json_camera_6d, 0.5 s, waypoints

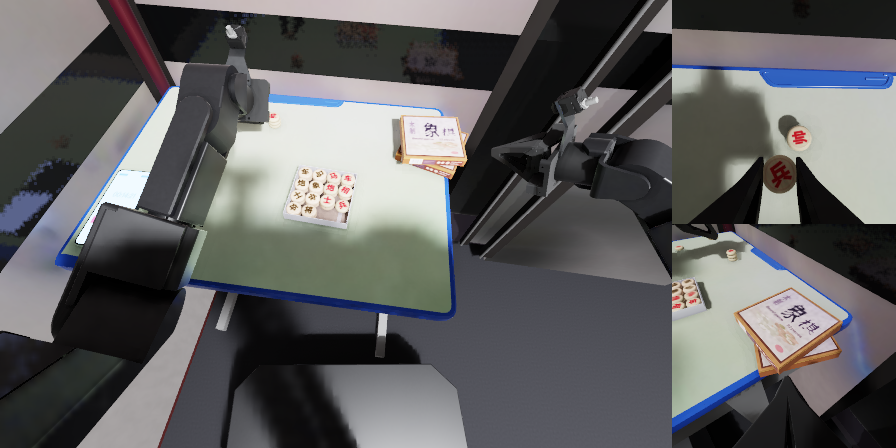R 274 -120 502, -67 -30 68, 67 -64 38, 0. L -155 -222 573, 7 -21 97, 100 8 -5, 24. Base. Camera 449, 0 -51 -86
{"right": {"position": [0.274, -0.120, 0.502], "rotation": [-0.327, -0.706, -0.629, 0.667, -0.644, 0.376], "gripper": 0.000}, "left": {"position": [-0.155, -0.222, 0.573], "rotation": [0.070, -0.973, -0.219, 0.995, 0.084, -0.054], "gripper": 0.024}, "base": [0.000, 0.000, 0.000]}

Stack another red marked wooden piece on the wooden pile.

{"right": {"position": [0.275, -0.120, 0.503], "rotation": [-0.326, -0.704, -0.631, 0.669, -0.644, 0.373], "gripper": 0.000}, "left": {"position": [-0.146, -0.224, 0.585], "rotation": [0.070, -0.973, -0.219, 0.995, 0.084, -0.054], "gripper": 0.019}, "base": [0.000, 0.000, -0.001]}
